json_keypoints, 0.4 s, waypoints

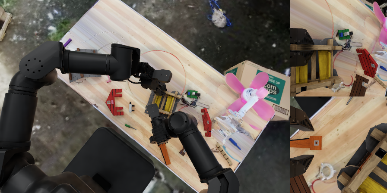R 348 -111 69, -14 -19 -97, 81 -58 0, 59. L 544 33 111, 17 -47 -87, -94 -34 0, 12. Camera 342 -12 985, 14 11 -98, 62 -78 0
{"right": {"points": [364.3, -88.0, 185.5, 315.8, -88.1, 68.9, 380.0, -134.1, 68.9]}, "left": {"points": [524.2, 88.9, 215.0, 529.2, 27.3, 110.8, 559.4, 38.2, 110.8]}}

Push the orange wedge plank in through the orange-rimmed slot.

{"right": {"points": [358.1, -95.9, 131.6, 308.2, -97.5, 15.4, 373.3, -144.2, 15.7]}, "left": {"points": [524.1, 88.8, 214.9, 534.8, 29.2, 110.8, 553.6, 36.0, 110.8]}}
